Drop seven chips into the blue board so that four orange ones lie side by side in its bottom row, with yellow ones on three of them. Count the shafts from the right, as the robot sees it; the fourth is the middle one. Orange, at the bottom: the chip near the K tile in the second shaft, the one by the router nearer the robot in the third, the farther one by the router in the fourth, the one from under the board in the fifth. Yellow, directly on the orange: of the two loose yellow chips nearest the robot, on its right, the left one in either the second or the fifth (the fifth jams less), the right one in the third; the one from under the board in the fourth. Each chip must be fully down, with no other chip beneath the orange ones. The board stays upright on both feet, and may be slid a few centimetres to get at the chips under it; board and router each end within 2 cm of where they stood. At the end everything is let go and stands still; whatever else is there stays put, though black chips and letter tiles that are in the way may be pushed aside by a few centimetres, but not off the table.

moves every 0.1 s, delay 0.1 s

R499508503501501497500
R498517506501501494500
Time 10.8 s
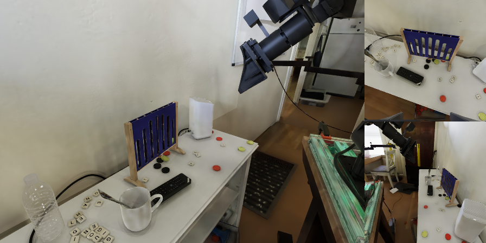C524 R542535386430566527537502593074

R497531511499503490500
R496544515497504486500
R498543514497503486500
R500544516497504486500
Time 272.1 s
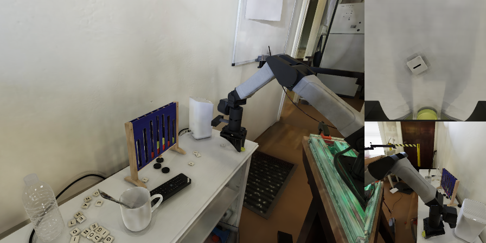C524 R570625447500600500555500583044

R502503497
R502503497499500500478
R502503497499500500478
R502503497499500500490
R502503497500500500494
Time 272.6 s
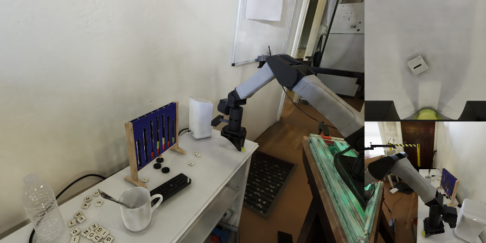C524 R570625447500600500555500583029

R502503497500500500494
R502503497499500499494
R501498500500500500504
R499493503501500502500
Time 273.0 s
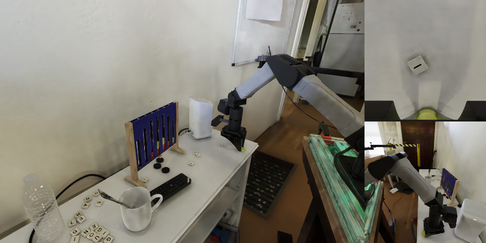C524 R570625447500600500555500583029

R496483507502500504500
R493473511503500506500
R490459517505500508500
R486446524508501511500
R478433516511500514500
R471425506513500517500
R464428484513499520500
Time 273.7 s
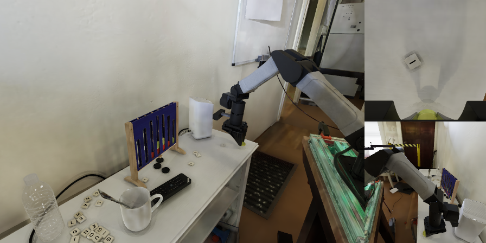C524 R570616450495600504556499583029

R458438469513499522500
R455451459510499521500
R456459458508499520500
R463465465506501519500
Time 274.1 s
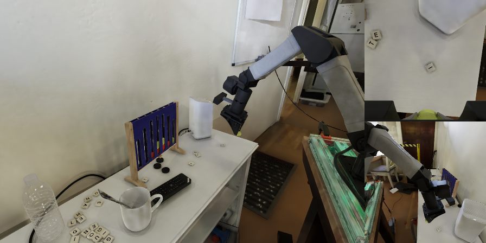C524 R560601443476595520555496583029

R466465469506501518500
R464463471507501518500
R463463471507501518500
R461462471507500518500
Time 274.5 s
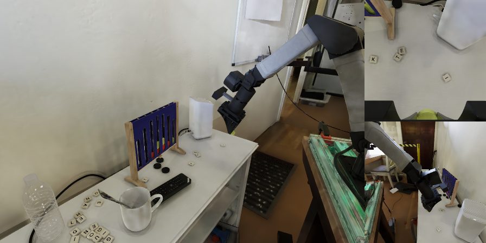C524 R551595435462588529555497583029

R462463471507501518500
R464465473507501517500
R465465473507501517500
R465465475507502516500
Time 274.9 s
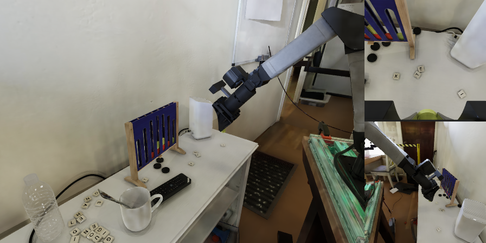C524 R539588428447577536554499584029

R467466476507502516500
R466465477508502516500
R467465477508502516500
R468465477508502516500
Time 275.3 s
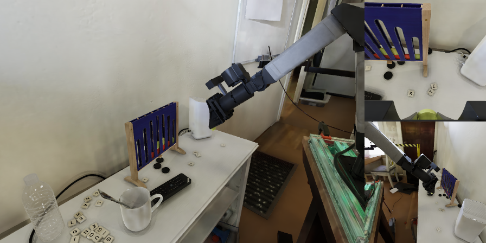C524 R527581421436565542554499584029

R468465477507502516500
R468465478508502516500
R469465479507502516500
R468468480507502516500
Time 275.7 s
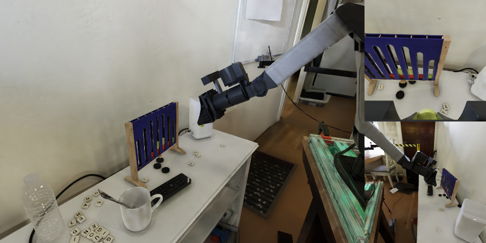C524 R516574416427549547554499584029

R467471481507502515500
R470478482506502513500
R467485484506502512500
R463483488507502514500
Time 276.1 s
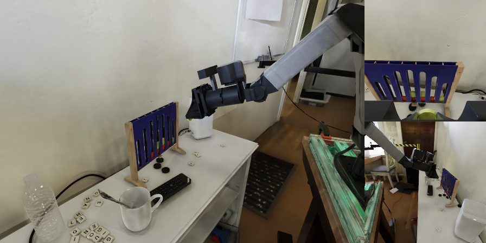C524 R505566410420531552554499584029

R462479490507502514500
R465477492507501513500
R469477495506501511500
R473479496505500510500
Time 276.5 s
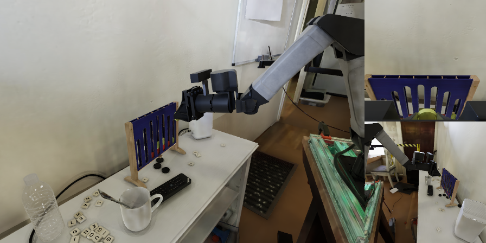C524 R494564408418517555555500583029

R476481496505500508500
R479482495504499507500
R481483494504499507500
R482482494504499507500
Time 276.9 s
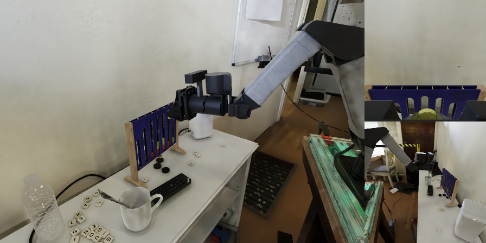C524 R489563409418510556556500583029

R483483494503499506500
R485484494503499505500
R485483494503498506500
R485484494503498506500
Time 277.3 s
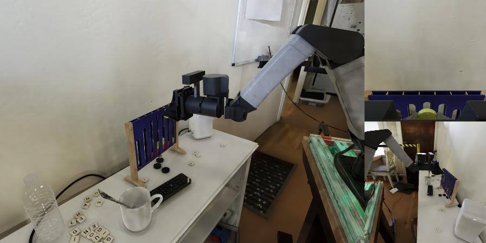C524 R486562410418506557557500582029

R487485493502498505500
R489486492501498503500
R490485492501498503500
R490484492501498504500
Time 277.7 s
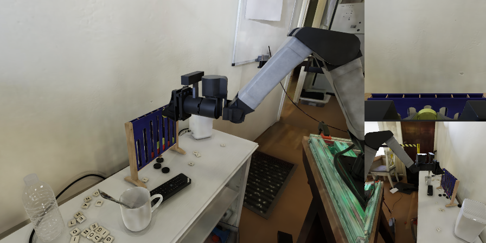C524 R485562410418504557557499582029

R491486492501498503500
R491487492501498503500
R493489493
R496493496
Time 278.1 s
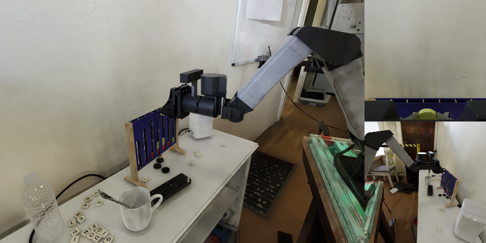C524 R483560409417502556556500583029

R499497499
R500497501
R500498500
R500498501
R500498501
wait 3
R496497501
R491495502
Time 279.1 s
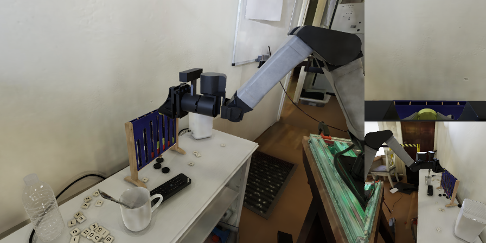C524 R482558408417501555555500583029

R485494504
R482499504
R487507502
R489512502
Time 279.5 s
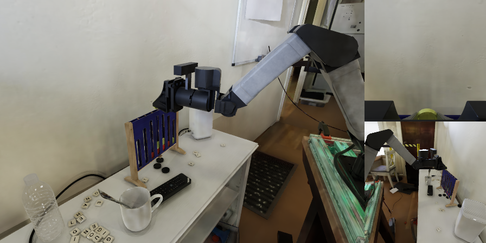C524 R477554409417499555555501583029

R490512502
R489511502
R493509501
R493510500
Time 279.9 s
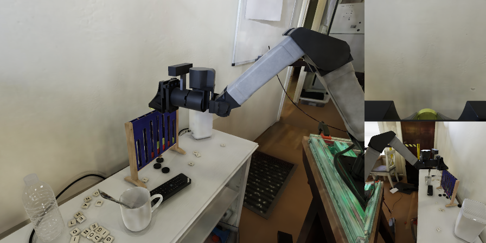C524 R474555410417499555555501583029

R493511500
R492512500
R494513500500500499500
R495512500
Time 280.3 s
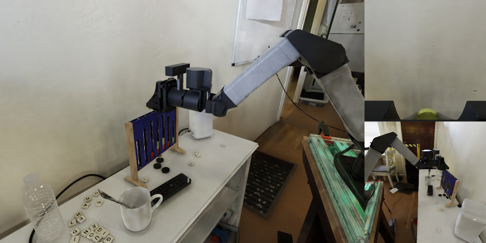C524 R472555411417499555555501583029

R496511499
R496508499
R497506499
R498506499
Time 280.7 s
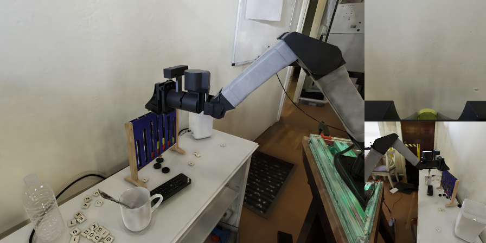C524 R471556411417500555555500583029

R498507498
R499508498
R499507498
R499504499
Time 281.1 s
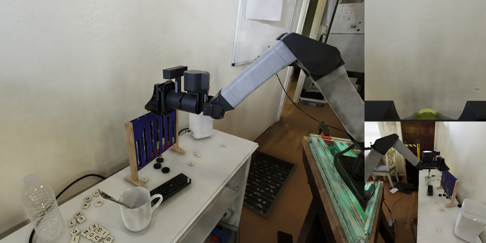C524 R471557411417500555555500583029

hold
hold
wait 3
R500502500
R500504500
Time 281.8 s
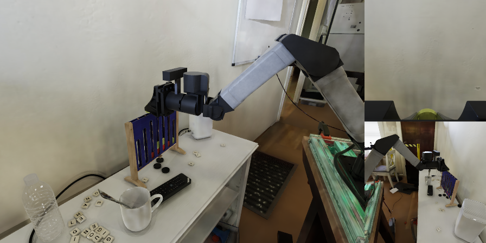C524 R470558411417500555555500583029

R500507500499500499500
R500509500
R500509500
R500508500499500498500
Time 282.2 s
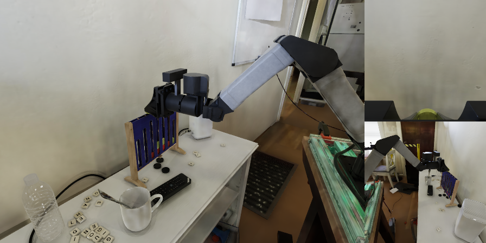C524 R470559411417500555555500583029

R501506500
R501504500
R501503500
R501504500
R501503500
R501503500
R501503500
R501503500
R501503500
R501503500
R501502500
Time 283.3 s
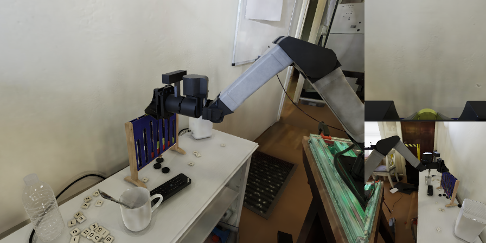C524 R470561411417501555555500583029

R500502500
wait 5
R499500501
R498500501
R497500502
R497498502
R498498502
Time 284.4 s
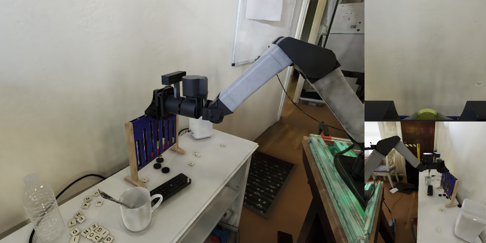C524 R470562411417502555555500583029

R498496502
R498495502
R498495502
R499496501
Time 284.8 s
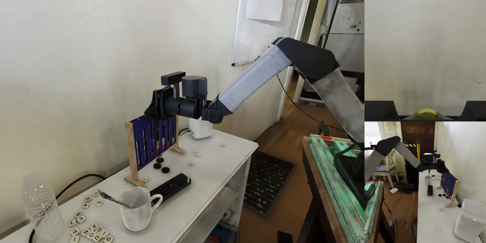C524 R470562411417503555555500583029

R499497500
R499497500
R499497501
R500498501
hold
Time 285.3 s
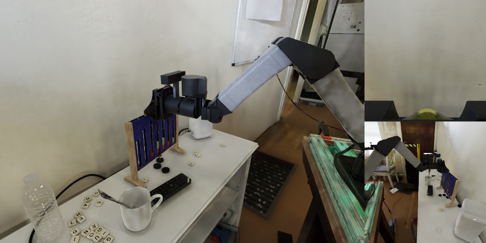C524 R470561411417502555555500583029

hold
hold
R500500499500500500517
R500500499500500500517
R500500500500500500512
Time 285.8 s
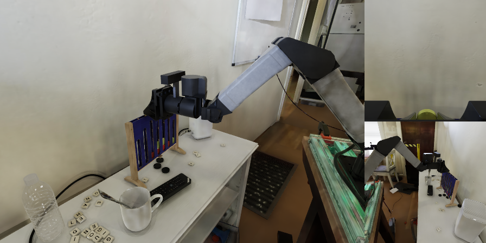C524 R469561411417502555555500583041

hold
hold
hold
hold
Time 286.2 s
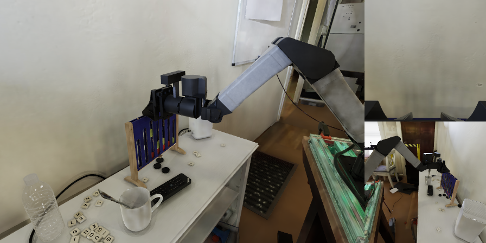C524 R469561411417502555555500583045

R500497500
R500494500
R500489500
R500483500
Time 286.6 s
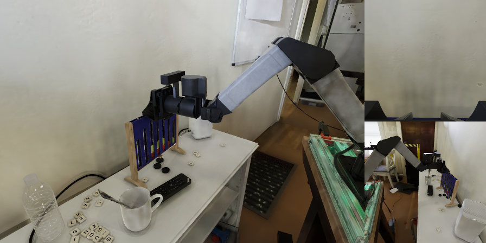C524 R470562411417503555555500583045

R501475500
R501468499
R504463497501500503500
R507458496501500504500
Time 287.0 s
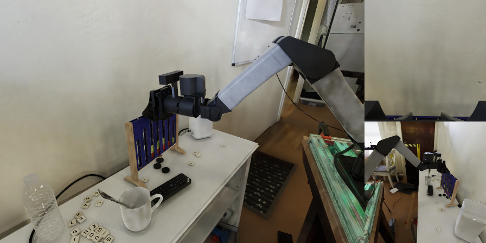C524 R469562411417506555555499583045

R513456493501500505500
R518458489501500505500
R528472484
R534485479499500501500
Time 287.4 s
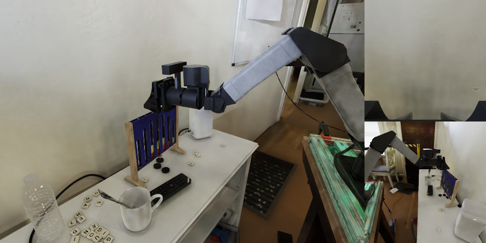C524 R471555410417504555555499583045

R539497477497500497500
R542501479496501495500
R538497483496501496500
R538500487494501494500
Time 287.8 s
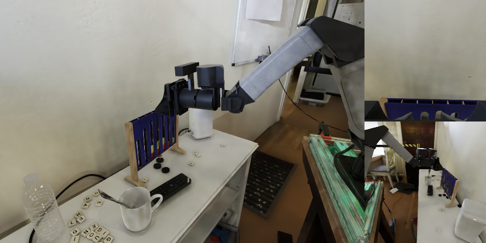C524 R482556404416509554554499584045

R537504490493501492500
R535505491493501492500
R525500494495501496500
R521499495495501497500
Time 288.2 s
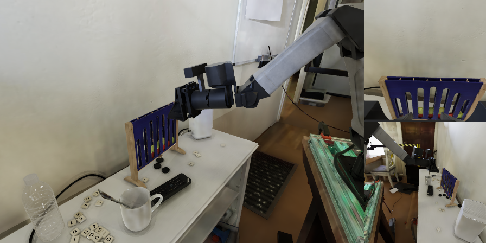C524 R493561400419523554555498584045

R520501496495500496500
R521502497495500495500
R518500497496500497500
R514496499
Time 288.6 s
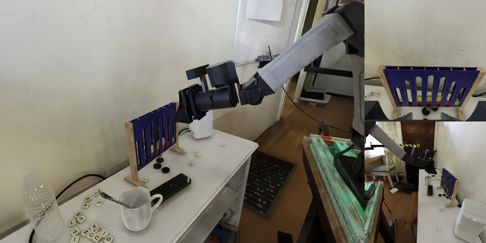C524 R497563399421531553556498583045

R514497499497500499500
R515499500497499498500
R516499500497499497500
R515497500497500498500
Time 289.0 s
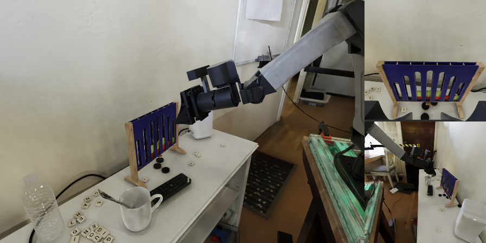C524 R499565399422534553556499583045

R513496499
R512495499498500500500
R511495500
R511495500
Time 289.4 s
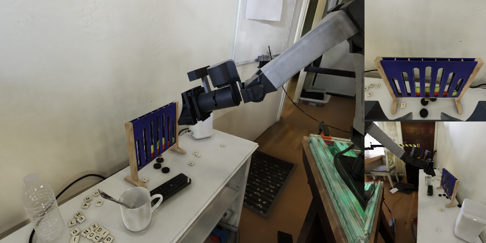C524 R500566399424538552556499583045

R510494500
R510494500
R510494500
R510493500
R506494500
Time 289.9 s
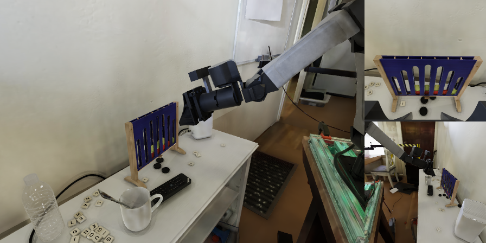C524 R502566399424539552556499583045

R503496500
R502501499
R502503499
R501502500
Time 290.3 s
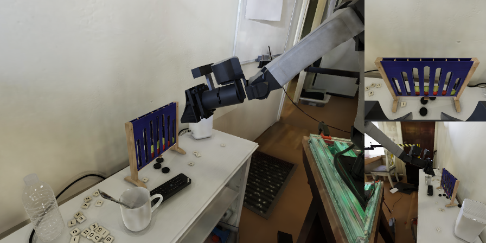C524 R503564399423538552556500583045

hold
hold
hold
hold
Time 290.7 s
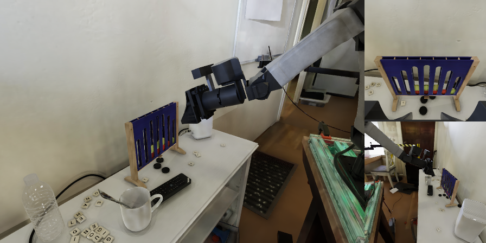C524 R503565399423538551556500583045

hold
hold
hold
hold
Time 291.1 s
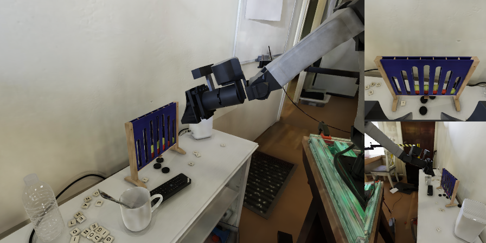C524 R503565399423538551556500583045

hold
hold
hold
hold
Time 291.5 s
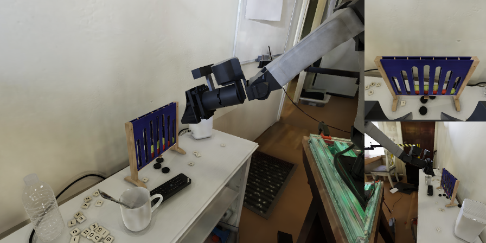C524 R503565399423538551556500583045

done
